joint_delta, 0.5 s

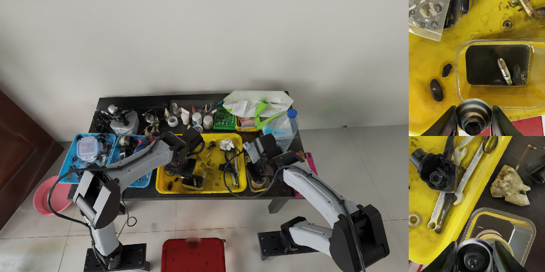R joints 19 68 44 -41 -2 -5, 253 -215 109, 38 17 -91, 41 -91 0, 30. L joints -45 108 85 -63 -3 -27, 265 53 98, 8 -2 -100, -31 -95 -1, 29. Camera -113 -20 925, 55 -2 -84, -8 -100 -3

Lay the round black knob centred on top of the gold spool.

R425445415530464425495 L470549471599477447495
